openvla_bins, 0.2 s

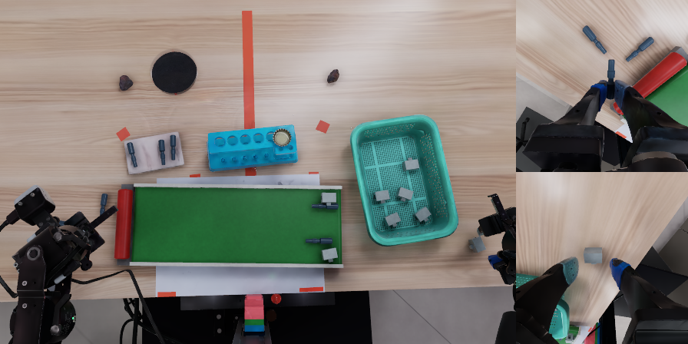R 398 126 812, -2 16 99, 34 93 -14, 40. L -289 106 775, -15 0 99, 77 -62 12, 9. Camera 856, 1 -17 -99

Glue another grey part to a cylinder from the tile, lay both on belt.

128 128 128 129 128 129 113 117 146 133 130 125 109 0
